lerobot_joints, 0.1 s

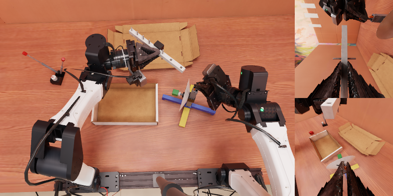R joints 0 64 51 -34 -39 -32, 299 -145 232, 55 62 -56, 75 -66 -1, 5. L joints -13 99 64 31 67 92, 389 0 301, 17 -99 -2, -3 1 -100, 14. Camera 38 30 885, 33 0 -95, -3 -100 -1
{"right_j1.pos": 0.4, "right_j2.pos": 64.0, "right_j3.pos": 51.2, "right_j4.pos": -34.4, "right_j5.pos": -39.1, "right_j6.pos": -32.3, "right_grip.pos": 5, "left_j1.pos": -13.1, "left_j2.pos": 98.8, "left_j3.pos": 63.6, "left_j4.pos": 31.1, "left_j5.pos": 67.0, "left_j6.pos": 92.4, "left_grip.pos": 15}

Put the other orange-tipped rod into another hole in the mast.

{"right_j1.pos": -0.8, "right_j2.pos": 63.1, "right_j3.pos": 50.0, "right_j4.pos": -33.1, "right_j5.pos": -41.2, "right_j6.pos": -32.4, "right_grip.pos": 3, "left_j1.pos": -13.5, "left_j2.pos": 98.2, "left_j3.pos": 63.6, "left_j4.pos": 31.7, "left_j5.pos": 70.1, "left_j6.pos": 92.5, "left_grip.pos": 0}
